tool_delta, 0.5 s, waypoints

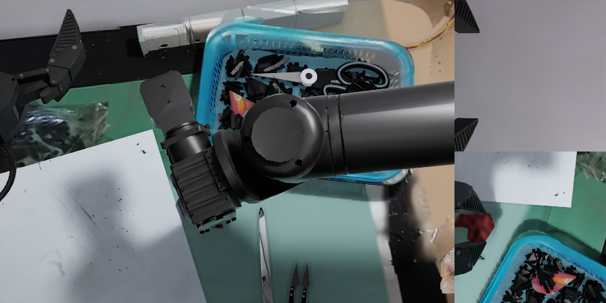R -16 887 137, 0 100 1, 92 -1 39, 38. L -226 698 344, 19 25 95, 98 2 -20, 108. Camera 974, 0 97 23, 100 0 0

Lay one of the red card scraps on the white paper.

R448393549501500501462
